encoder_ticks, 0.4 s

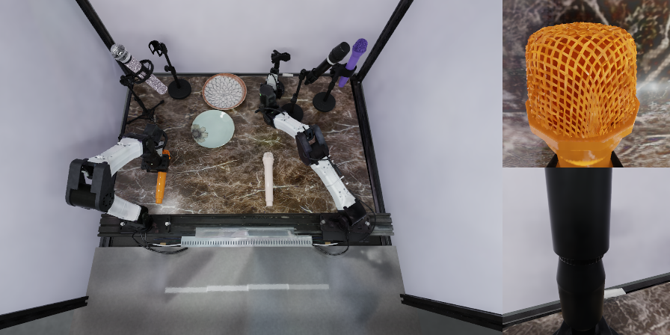R joints 35 167 135 27 48 5, 664 -138 86, 96 -28 -7, -28 -96 -1, 17. L joints -10 89 48 -51 1 -11, 225 356 26, -5 -1 -100, -1 -100 1, 34. Camera -144 -14 1034, 35 -1 -94, -1 -100 1
2447,3946,3580,2351,2589,2099,17,1931,3066,2596,1465,2056,1926,34

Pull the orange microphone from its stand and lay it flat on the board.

2449,3943,3574,2356,2577,2091,0,1934,3071,2584,1453,2050,1927,0
